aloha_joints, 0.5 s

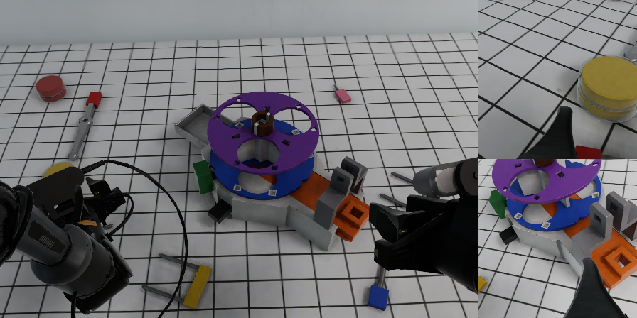R joints 52 62 -32 -66 26 92, 260 -110 195, 76 36 -53, 31 -93 -19, 42. L joints -22 116 -34 -58 -59 11, 397 323 40, 79 48 -37, 52 -86 1, 70. Camera 17 48 581, 64 1 -77, -1 -100 -2
[-0.380, 2.030, -0.593, -1.006, -1.034, 0.190, 0.70, 0.904, 1.074, -0.551, -1.155, 0.453, 1.612, 0.42]

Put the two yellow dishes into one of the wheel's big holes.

[-0.359, 2.047, -0.622, -0.997, -1.013, 0.208, 0.71, 0.902, 1.074, -0.551, -1.155, 0.452, 1.612, 0.43]
